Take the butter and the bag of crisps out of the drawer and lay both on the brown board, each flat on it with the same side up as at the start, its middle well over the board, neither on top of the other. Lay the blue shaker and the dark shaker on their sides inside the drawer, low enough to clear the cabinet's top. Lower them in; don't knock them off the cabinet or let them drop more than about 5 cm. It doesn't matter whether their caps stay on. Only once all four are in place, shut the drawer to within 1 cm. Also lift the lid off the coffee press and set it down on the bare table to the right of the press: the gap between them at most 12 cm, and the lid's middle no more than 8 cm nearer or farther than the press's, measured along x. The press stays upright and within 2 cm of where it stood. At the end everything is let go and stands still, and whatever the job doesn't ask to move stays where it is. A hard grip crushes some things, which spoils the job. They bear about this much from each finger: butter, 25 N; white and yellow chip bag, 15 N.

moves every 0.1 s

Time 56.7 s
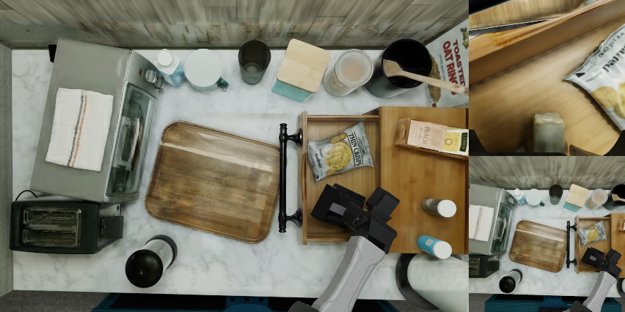C588 R577753224476593528543485589056

R496494506502500499495
R496494505502500499495
R497495504501500499490
R497495502501500500490
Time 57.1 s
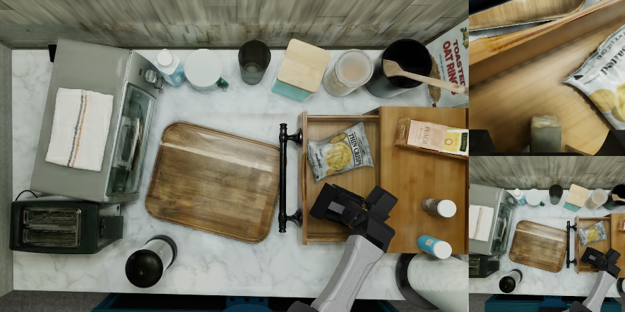C588 R576753226477593528543484589039

R498495501501500500490
R500495500501500500490
R500495499501500500490
R501496500501500500490
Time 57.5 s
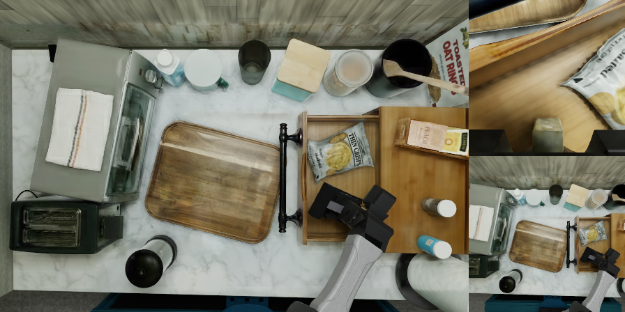C588 R576753226477593528543484589029

R501496500501500500495
R501495500501500500495
R497475501501500500495
R493456501501500500505
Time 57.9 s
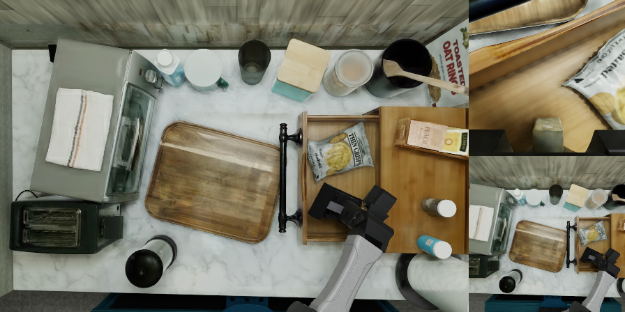C588 R575751225477593528543484589029

R494458501
R495469501
R494488498
R494501497497500502500
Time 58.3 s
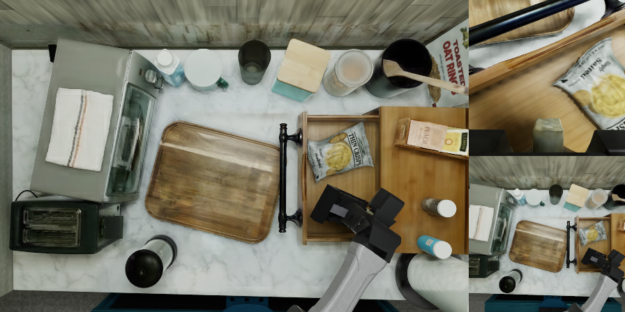C588 R575740226479593530543481588029

R497505499
R498505501
R500505502
R501506502
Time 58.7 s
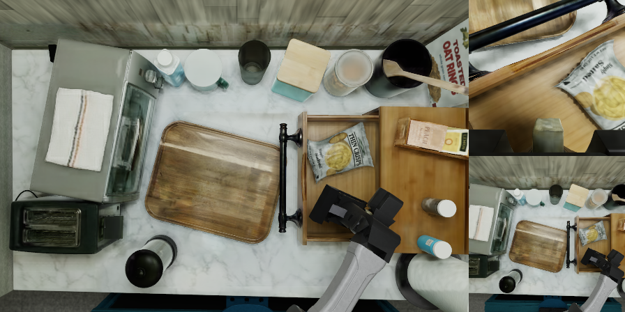C588 R574740226478593530543482589029

R501506501
R501508500
R501508500
R501506500
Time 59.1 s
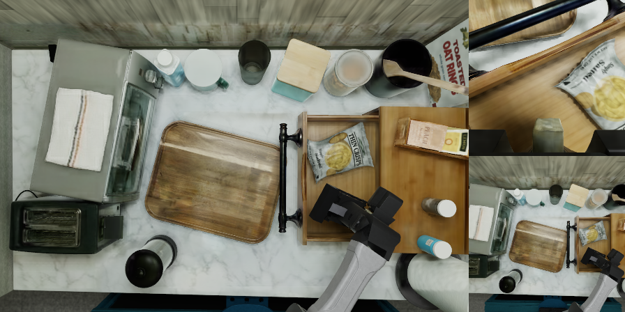C588 R574741226477593529543483589029

R501502500
hold
R501498500
R501498500
R501498500
R501498500
R501498500
R501498500
R501498500
R501498500
R496475500503506499500
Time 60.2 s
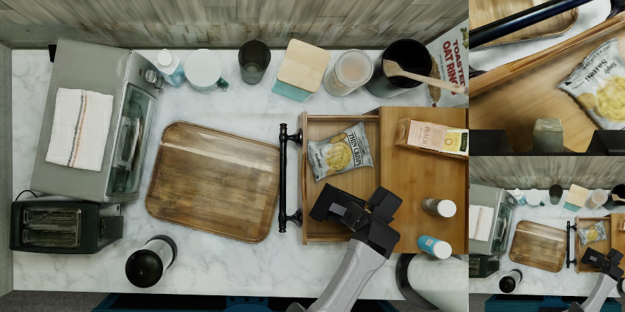C588 R574742226477593528544484589029

R491451499506512499500
R478435502508519499500
R466421504509523498500
R470436504508518498500
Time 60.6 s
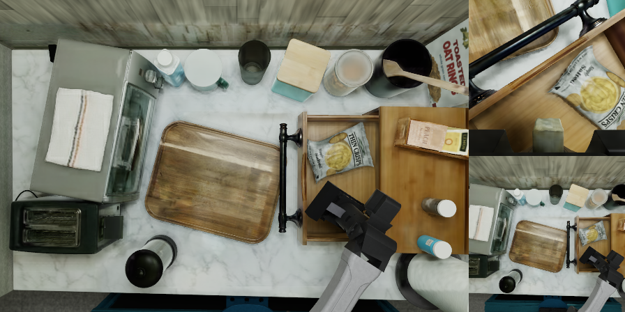C588 R568728227483592536556479580029

R467461505505516500500
R467487504501516502500
R464502504498518503500
R472503502498515502500
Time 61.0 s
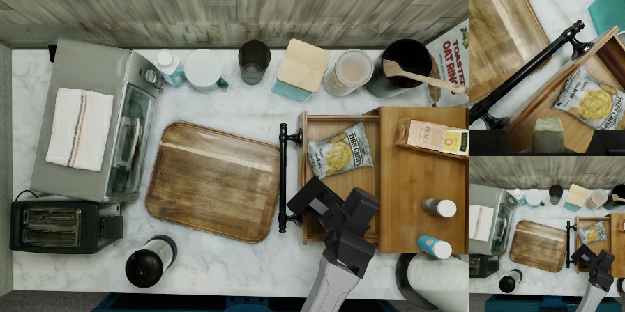C588 R556723229486591538566480572029

R469497506500514501500
R468492507503515501500
R464491507503516501500
R472491505503513501500
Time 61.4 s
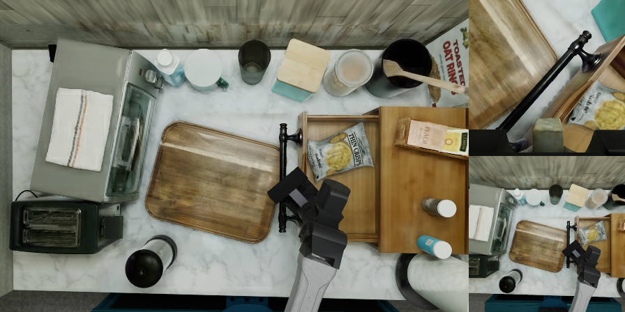C588 R544724231488592538574483565029

R470492508503514501500
R468495507502515501500
R463497506501517501500
R471495504501514501500
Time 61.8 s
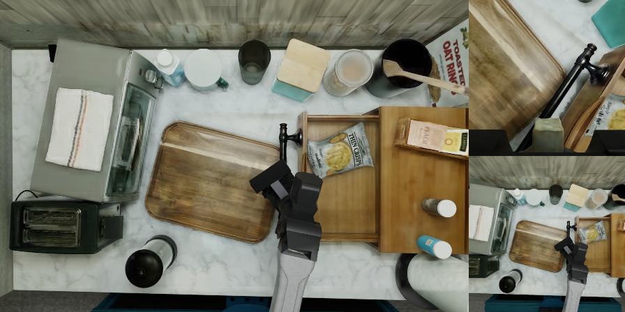C588 R533725234491592539581484556029

R469495505502514502500
R468495505502515502500
R465496506502517502500
R473497504501514501500
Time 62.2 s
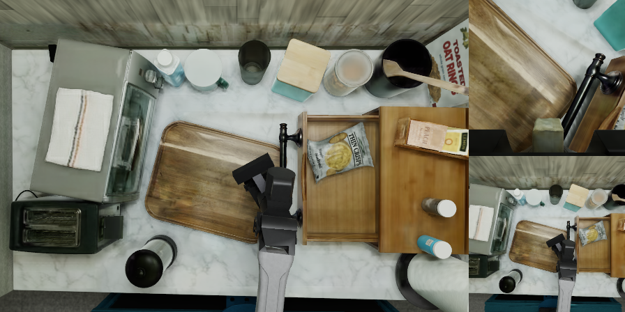C588 R522725236493591540587486546029

R468498506501513502500
R468500507501515502500
R463501510501516503500
R472502510501514502500
